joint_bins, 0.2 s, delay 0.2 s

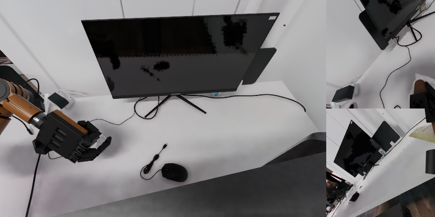R joints 15 -86 37 86 -72 -80 82, 38 -636 47, 98 17 -13, 13 2 99, 0, tips -99 -87 134, -86 -95 130, -43 -75 99, -37 -90 43, -19 -109 34. L joints -105 -59 -85 102 -104 -101 -49, 420 214 129, 65 -25 -71, -34 -94 2, 81, tips -93 67 154, -125 152 154, -100 170 150, -37 91 42, -19 109 35. Torso joints 500. Base. Head -12 55. Camera 96 -13 705, 56 -12 -82, -21 -98 0

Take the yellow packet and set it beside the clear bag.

120 134 121 137 108 120 130 0 128 128 128 128 128 128 128 128 128 128 128 128 128 128 128 113 117 132 121 130 129 124 125 128 128 128 128 128 128 129 127 128 128 128 128 128 128 128 128 128 128 128 128 128
